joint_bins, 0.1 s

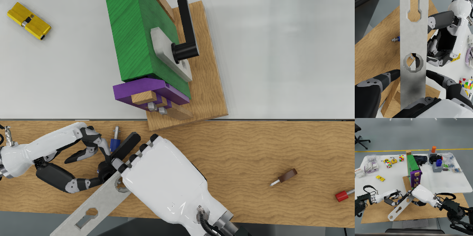R joints 22 -25 25 115 -131 -4 -13, 262 40 216, 6 63 -77, 56 62 55, 37, tips -3 107 205, -4 164 212, -13 120 143, -34 125 144, -52 130 146. L joints -6 35 -50 -85 80 -23 -31, 259 94 183, -39 -91 -11, 92 -39 3, 23, tips 11 114 205, 12 157 210, 20 119 144, 41 125 145, 59 131 146. Camera 317 -162 859, 6 22 -97, 12 -97 -21

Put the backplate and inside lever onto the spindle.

128 129 128 127 128 127 130 0 128 128 128 128 128 128 128 128 128 128 128 128 128 128 128 128 129 128 127 127 128 129 0 128 128 128 128 128 128 128 128 128 128 128 128 128 128 128
